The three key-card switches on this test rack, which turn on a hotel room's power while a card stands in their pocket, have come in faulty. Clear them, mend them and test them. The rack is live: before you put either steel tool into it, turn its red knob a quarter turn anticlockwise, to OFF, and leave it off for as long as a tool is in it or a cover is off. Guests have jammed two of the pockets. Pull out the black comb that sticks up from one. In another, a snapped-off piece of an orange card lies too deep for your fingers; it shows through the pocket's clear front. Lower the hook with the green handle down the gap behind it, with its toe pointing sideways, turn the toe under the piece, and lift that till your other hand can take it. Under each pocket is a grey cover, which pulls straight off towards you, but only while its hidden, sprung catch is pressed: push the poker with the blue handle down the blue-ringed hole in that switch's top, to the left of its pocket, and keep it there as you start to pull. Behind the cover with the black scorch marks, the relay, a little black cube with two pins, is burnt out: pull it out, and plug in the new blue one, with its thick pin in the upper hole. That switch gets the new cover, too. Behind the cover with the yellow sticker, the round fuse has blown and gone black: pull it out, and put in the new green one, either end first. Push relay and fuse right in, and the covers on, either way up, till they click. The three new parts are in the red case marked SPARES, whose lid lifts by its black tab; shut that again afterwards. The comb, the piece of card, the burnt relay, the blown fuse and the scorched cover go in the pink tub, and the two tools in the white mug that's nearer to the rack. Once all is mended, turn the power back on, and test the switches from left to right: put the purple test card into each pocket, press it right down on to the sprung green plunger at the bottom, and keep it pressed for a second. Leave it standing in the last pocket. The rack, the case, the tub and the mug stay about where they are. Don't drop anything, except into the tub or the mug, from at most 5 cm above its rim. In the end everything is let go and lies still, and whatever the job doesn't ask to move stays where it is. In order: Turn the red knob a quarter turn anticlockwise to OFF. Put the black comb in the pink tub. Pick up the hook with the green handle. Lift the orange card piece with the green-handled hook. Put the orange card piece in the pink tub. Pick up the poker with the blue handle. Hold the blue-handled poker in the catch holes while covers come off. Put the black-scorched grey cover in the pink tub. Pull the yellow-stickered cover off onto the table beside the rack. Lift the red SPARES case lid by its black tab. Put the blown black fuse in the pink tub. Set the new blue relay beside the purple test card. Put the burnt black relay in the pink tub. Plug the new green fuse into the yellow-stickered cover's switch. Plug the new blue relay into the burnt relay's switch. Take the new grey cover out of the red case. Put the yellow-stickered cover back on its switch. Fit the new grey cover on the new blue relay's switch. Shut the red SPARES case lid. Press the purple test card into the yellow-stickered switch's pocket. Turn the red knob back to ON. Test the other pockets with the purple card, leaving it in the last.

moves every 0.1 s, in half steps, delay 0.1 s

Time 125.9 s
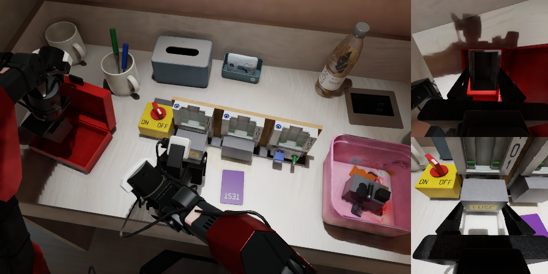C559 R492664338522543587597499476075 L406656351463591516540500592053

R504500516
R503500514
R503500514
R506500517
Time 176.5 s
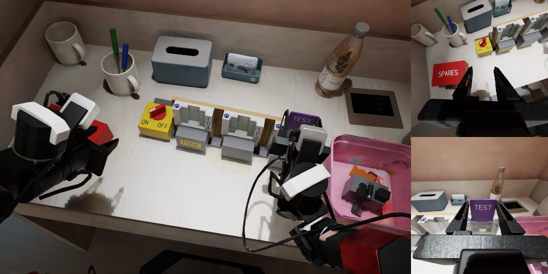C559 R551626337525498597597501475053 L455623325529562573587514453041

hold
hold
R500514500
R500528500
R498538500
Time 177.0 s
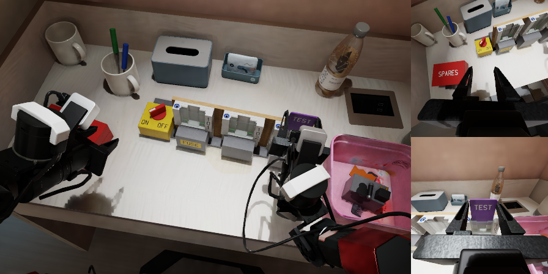C559 R551627336525497597597501475053 L455623325529562573587514453041

R498542500
R500542500493500497500
R500544500488502494500
R500544498486500493500
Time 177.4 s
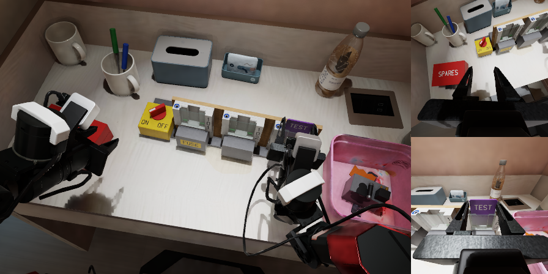C559 R551633337525498597597500475053 L455623325529562573587514453041

R502550498484500491500
R503546497486502493500
R502544498486502493500
R502544498486500493500
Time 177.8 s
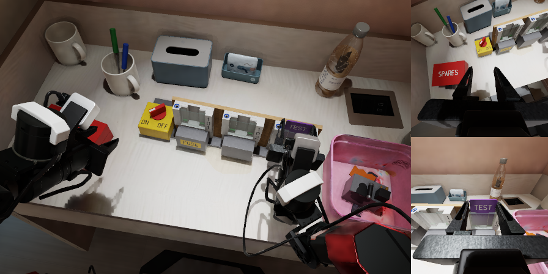C559 R551634337525499597597500475053 L455623325529562573587514453041

R504544499486500493500
R502544500486500491500
R502544498484502491500
R502544498484502493500
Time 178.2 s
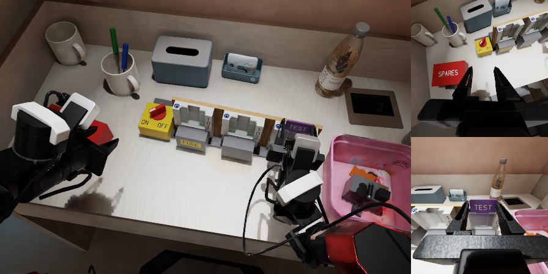C559 R551634337525499597597500475054 L455623325529562573587514453041

R502544498486500493500
R502544498486500491500
R502544498486500491500
R502544498484500491500
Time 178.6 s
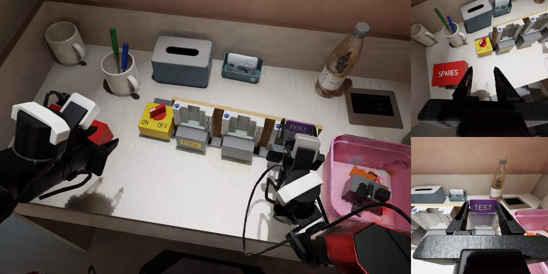C559 R551634337525499597597500475054 L455623325529562573587514453041

R502544498484500491500
R502544498486500491500
R502544498486500493500
R502544498486502493500
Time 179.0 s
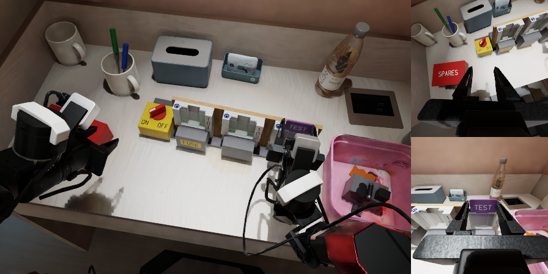C559 R551634337525499597597500475054 L455623325529562573587514453041

R502544498484502493500
R502544498484500493500
R502542500486500491500
R502544498486500491500
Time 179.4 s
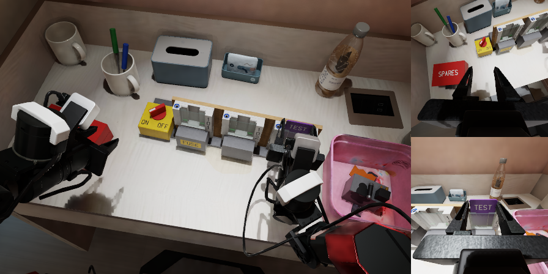C559 R551634337525499597597500475054 L455623325529562573587514453041

R502544498486500491500
R502528498490500494500
R502512500495500497500
R500500500498500498500
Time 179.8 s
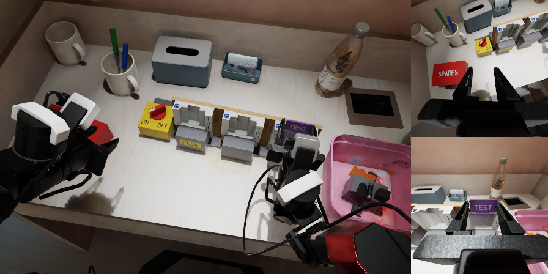C559 R551634337525499597597500475054 L455623325529562573587514453041

R500490500502500502500
R500488498
R500492500
R498496500500500500523
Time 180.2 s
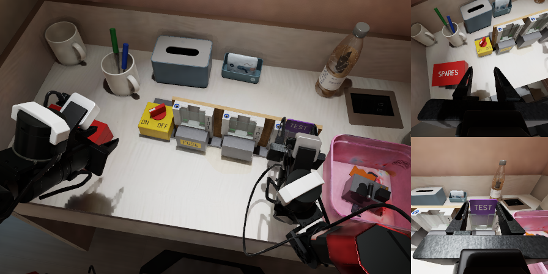C559 R551633337525498597597500475054 L455623325529562573587514453041

R500500500500500500523
R500500500500500500515
hold
hold
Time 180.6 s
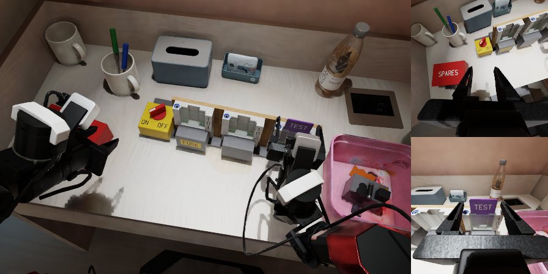C559 R551633337525498597597500475075 L455623325529562573587514453041

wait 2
R493498477
R487498454
R482498440
R482494440
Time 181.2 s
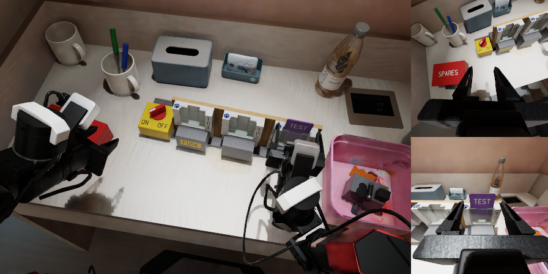C559 R549634330526499597597499474075 L455623325529562573587514453041

R490494463
R495496485
R500496498
hold
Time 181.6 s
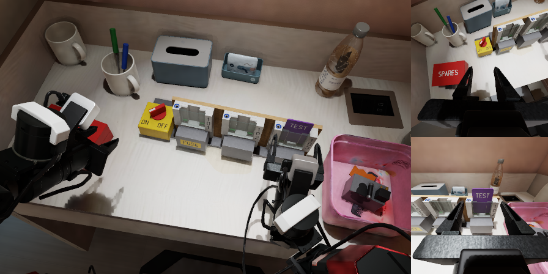C559 R548633326525499597597499475075 L455623325529562573587514453041

hold
hold
hold
hold
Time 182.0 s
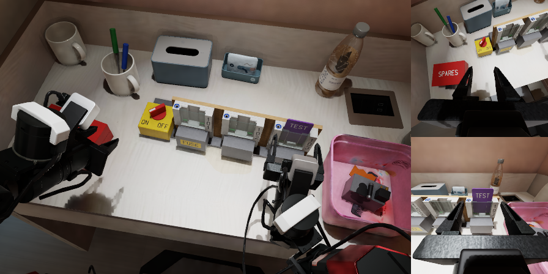C559 R548633326525499597597499475075 L455623325529562573587514453041

hold
hold
hold
hold
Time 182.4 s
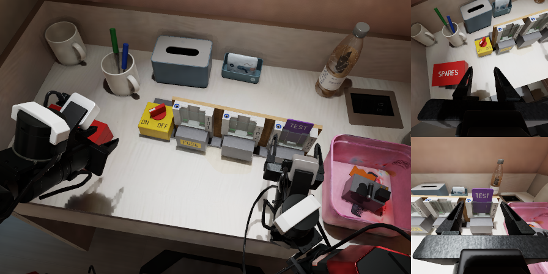C559 R548633326525499597597499475075 L455623325529562573587514453041

hold
hold
hold
hold
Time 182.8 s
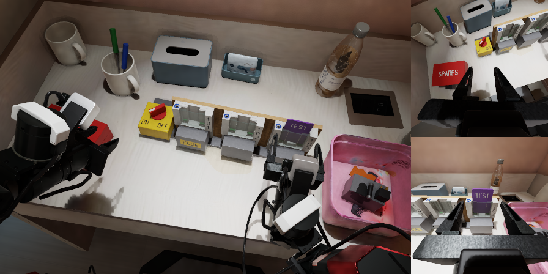C559 R548633326525499597597499475075 L455623325529562573587514453041

done
